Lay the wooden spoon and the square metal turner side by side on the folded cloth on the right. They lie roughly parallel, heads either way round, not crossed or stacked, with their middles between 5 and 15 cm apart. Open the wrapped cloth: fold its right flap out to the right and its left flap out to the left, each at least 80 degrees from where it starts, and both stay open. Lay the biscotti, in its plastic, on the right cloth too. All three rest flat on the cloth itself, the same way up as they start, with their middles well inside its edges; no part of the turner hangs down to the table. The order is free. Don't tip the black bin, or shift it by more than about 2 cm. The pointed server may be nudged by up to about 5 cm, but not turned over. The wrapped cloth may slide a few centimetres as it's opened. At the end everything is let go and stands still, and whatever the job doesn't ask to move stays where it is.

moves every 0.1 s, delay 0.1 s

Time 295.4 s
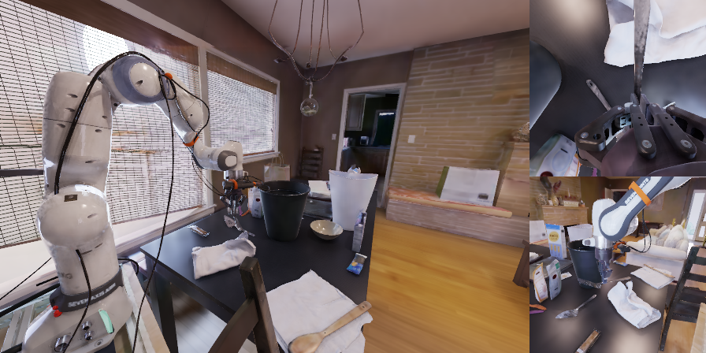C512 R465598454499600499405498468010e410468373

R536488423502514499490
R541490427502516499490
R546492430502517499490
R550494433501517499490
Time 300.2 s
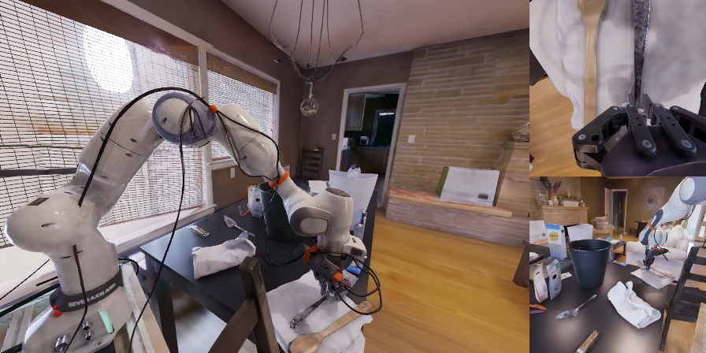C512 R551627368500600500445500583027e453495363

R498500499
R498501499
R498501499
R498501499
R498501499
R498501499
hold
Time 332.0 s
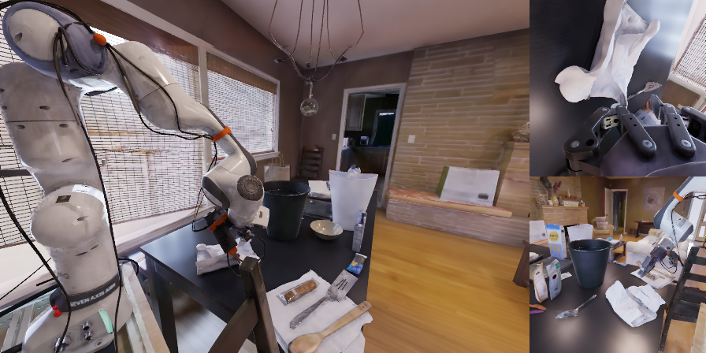C512 R472597418479573565437439549044e406464353

R521529542498499495500
R521527536498499495500
R519523528498499496500
R517520521498500496500
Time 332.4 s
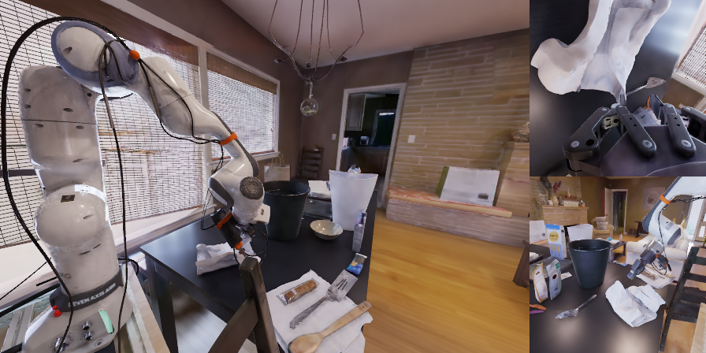C512 R475602428481573565435441548044e411466360

R514516514498500497500
R512514509498500498500
R510512507498500498500
R509512506
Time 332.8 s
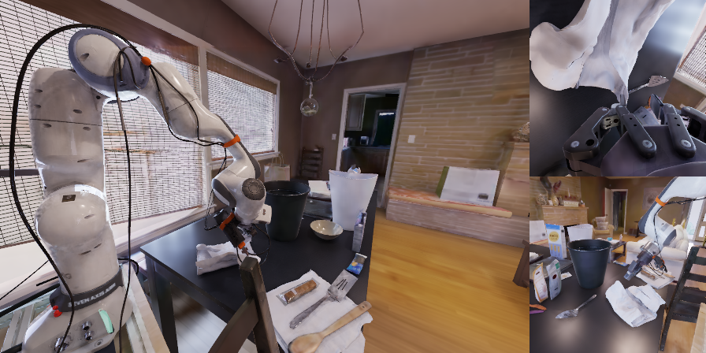C512 R476603430482574565435441548044e413467363

R509511506
R509512506
R507511505
R505509504
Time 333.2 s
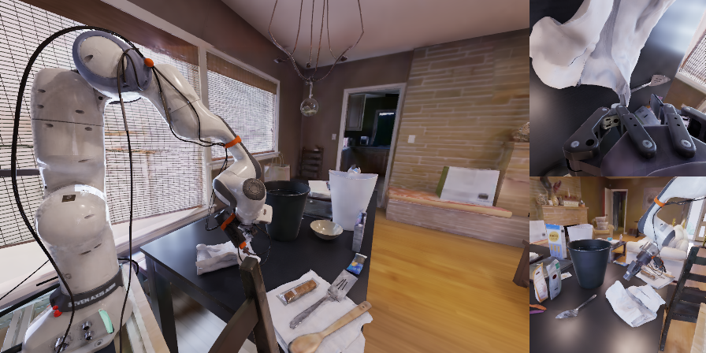C512 R478604431483574565434443548044e415467364

R503505502
R502501500
hold
R500497499
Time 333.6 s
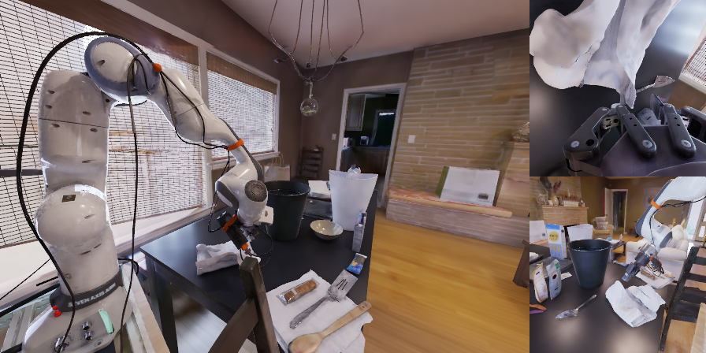C512 R479607432483575564434443549044e416468366

R499497499
R499497499
R499497499
R499497499
R499497499
R499497499
R499497499
R498498499
R498499498
R498500498
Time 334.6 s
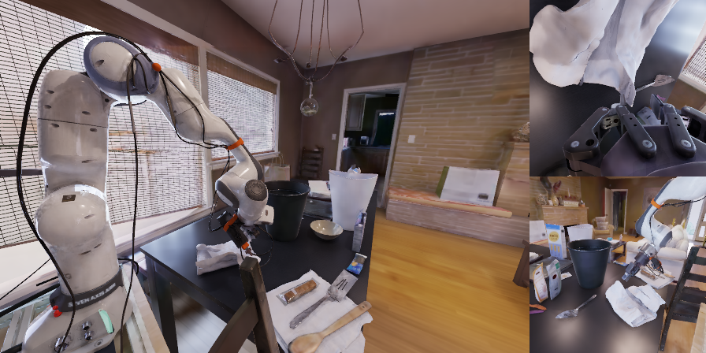C512 R479606432483575564433444549044e416468366

R497500498
R498500498
R498500498
hold
hold
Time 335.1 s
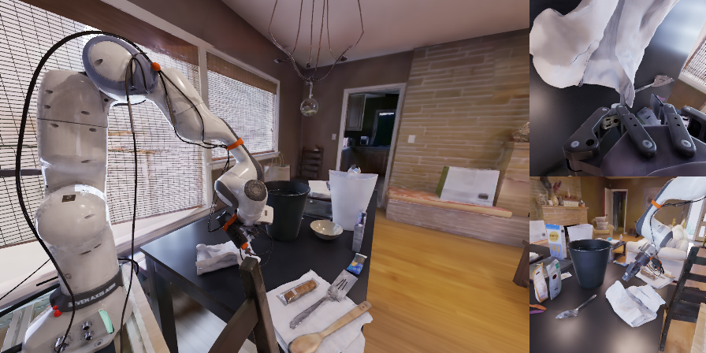C512 R478606432483575564434443549044e416468365

hold
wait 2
R501507509502505498500
R502514517504509497500
R501523523504510496500
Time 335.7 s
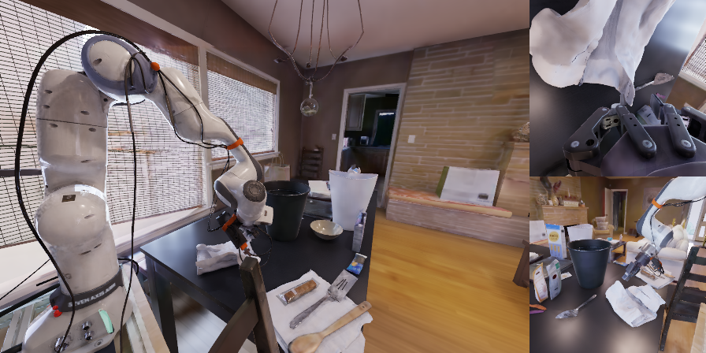C512 R479606433488573567436443551044e416468366

R498530526502507497500
R497535527500504498500
R499537528
R502536529
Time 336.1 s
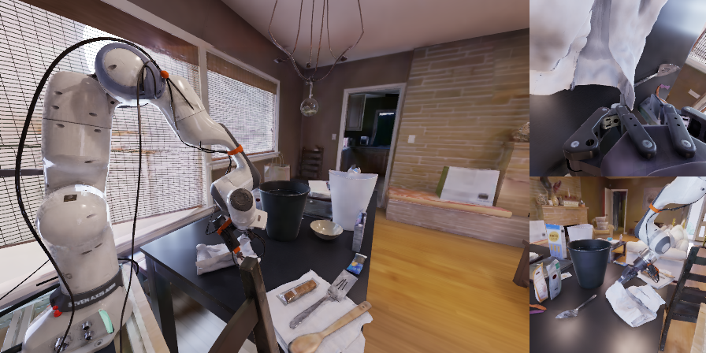C512 R477612439494571570438442553044e418470370

R505535530
R506530526
R506526522
R507520516
